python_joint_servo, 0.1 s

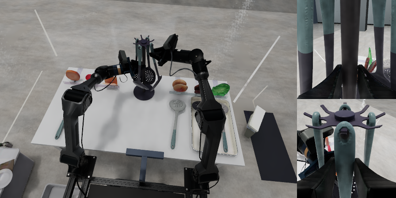R joints 15 120 -128 62 60 -68, 487 -11 371, 36 89 -29, 93 -37 3, 23. L joints -8 123 -93 75 -64 -60, 505 44 262, 38 -92 0, -92 -38 0, 19. Camera -133 -40 913, 54 4 -84, 11 -99 3
right.servo_j([0.270, 2.099, -2.229, 1.089, 1.054, -1.188])
right.gripper.move(0.023)
left.servo_j([-0.140, 2.155, -1.624, 1.309, -1.114, -1.040])
left.gripper.move(0.019)

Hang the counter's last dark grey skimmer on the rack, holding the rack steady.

right.servo_j([0.269, 2.096, -2.219, 1.098, 1.050, -1.195])
right.gripper.move(0.038)
left.gripper.move(0.000)
